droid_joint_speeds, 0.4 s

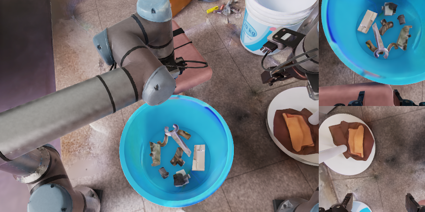R joints -38 -59 -115 -90 72 43, 353 -286 349, 31 -12 -94, -12 98 -16, 87. L joints 37 -87 100 -103 -91 -76, 408 62 249, -1 0 -100, -41 91 0, 51. Camera -2 -11 874, 45 13 -88, 6 -99 -11

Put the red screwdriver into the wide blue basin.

[0.00, 0.00, 0.00, 0.00, 0.00, 0.00, 0.00, 0.31, 0.33, -0.31, -0.01, 0.00, 0.47, 0.43]
